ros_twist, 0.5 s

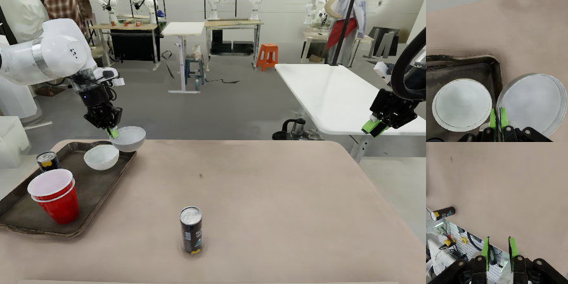R 454 -447 251, -9 53 -84, 14 -83 -54, 30. L 596 296 144, -4 -22 -98, -16 -96 22, 4. Camera -90 -35 569, 83 0 -55, 0 -100 1

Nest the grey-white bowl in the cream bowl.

right_twist: {linear: {x: 0.000, y: 0.000, z: 0.000}, angular: {x: 0.00, y: 0.00, z: 0.00}}
right_gripper: {position: 0.030}
left_twist: {linear: {x: 0.007, y: 0.118, z: -0.009}, angular: {x: 0.00, y: 0.00, z: 0.00}}
left_gripper: {position: 0.000}
